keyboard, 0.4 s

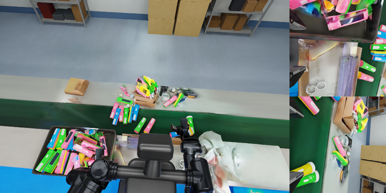R 302 1217 565, -6 58 81, 100 -2 8, 107. L -226 1193 241, 23 89 40, 97 -22 -7, 79. Camera 1388, 1 82 57, 100 -2 0

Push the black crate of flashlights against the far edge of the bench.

L> d9 r6 w4 l3 z28
